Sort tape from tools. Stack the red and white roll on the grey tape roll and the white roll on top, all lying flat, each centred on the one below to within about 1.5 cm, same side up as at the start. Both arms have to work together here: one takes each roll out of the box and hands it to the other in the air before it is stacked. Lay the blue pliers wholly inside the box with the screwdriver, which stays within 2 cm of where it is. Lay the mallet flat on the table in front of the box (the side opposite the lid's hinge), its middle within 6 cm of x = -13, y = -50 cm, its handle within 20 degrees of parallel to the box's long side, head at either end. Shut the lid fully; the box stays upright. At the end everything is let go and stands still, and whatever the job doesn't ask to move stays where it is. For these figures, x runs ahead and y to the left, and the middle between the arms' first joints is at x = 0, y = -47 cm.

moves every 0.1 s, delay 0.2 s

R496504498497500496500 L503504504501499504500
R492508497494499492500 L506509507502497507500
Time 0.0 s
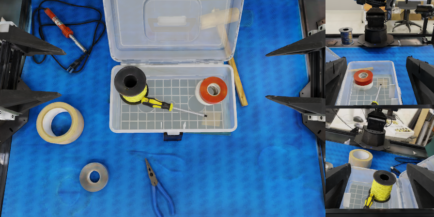C578 R546590287400504500500480598063 L460589287600499498498499400062

R486512494490499488500 L510513513503495511500
R482513494488499485500 L512513516504494514500
R481514493487500484495 L512514518504494516500
R482515494487501483495 L511515517504495516500
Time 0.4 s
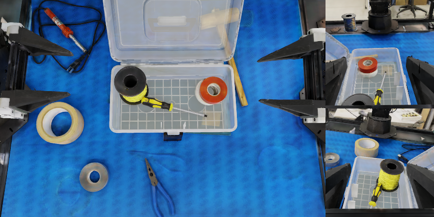C578 R544594286401513500498487599063 L461594288600508500500501400062

R483516495487502483500 L509514516504496516494
R484516496488503483500 L508515515503497516494
R485515497488505483500 L507515514502498517494
R486515497488506483500 L506515512501499517500
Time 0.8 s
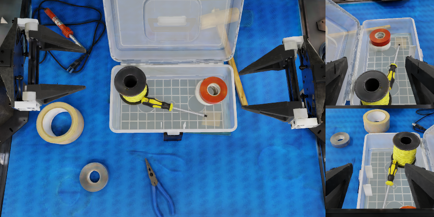C578 R538602284407537497499505600058 L465603294594533507505509400058

R488516498490507483495 L505514510499500516500
R489514498492508484495 L504514509498501516500
R490514500493509484495 L503513508497502516500
R490514501494509484500 L503512507497502516500
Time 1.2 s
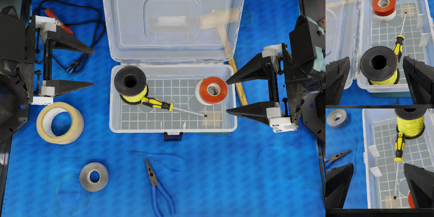C578 R534610283418558497511521597055 L466611298584554508501513401054

R491514502495511485500 L502511505496504515494
R492513503495512485500 L502510503496505515494
R493512504497512486500 L501508502494506514495
R493512505497513486500 L501507500493507513500
